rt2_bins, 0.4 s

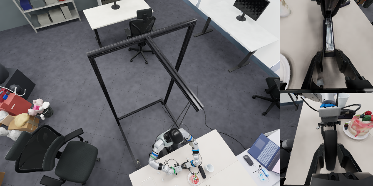R 284 -29 87, 14 82 -55, 98 -19 -3, 27. L 294 26 11, -15 -74 -65, -98 19 1, 31. Camera 138 -433 1800, -44 23 -87, 47 88 0

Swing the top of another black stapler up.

0 123 98 136 146 124 128 184 128 128 128 128 128 128 198
